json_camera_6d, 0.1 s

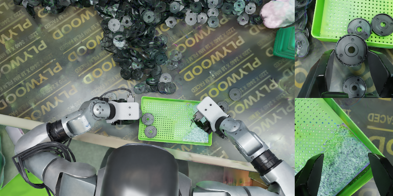R 179 50 823, -36 -25 90, 73 -67 11, 55. L -47 51 820, 60 10 79, -1 99 -12, 42. Camera 878, 2 -10 -99
{"right": {"position": [0.179, 0.050, 0.823], "rotation": [-0.580, -0.695, -0.426, 0.730, -0.675, 0.107], "gripper": 0.055}, "left": {"position": [-0.047, 0.051, 0.820], "rotation": [0.799, -0.066, -0.598, -0.010, 0.993, -0.122], "gripper": 0.042}}

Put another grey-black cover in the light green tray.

{"right": {"position": [0.202, 0.040, 0.823], "rotation": [-0.584, -0.689, -0.428, 0.735, -0.673, 0.079], "gripper": 0.056}, "left": {"position": [-0.031, 0.056, 0.818], "rotation": [0.799, -0.034, -0.601, -0.037, 0.994, -0.106], "gripper": 0.027}}
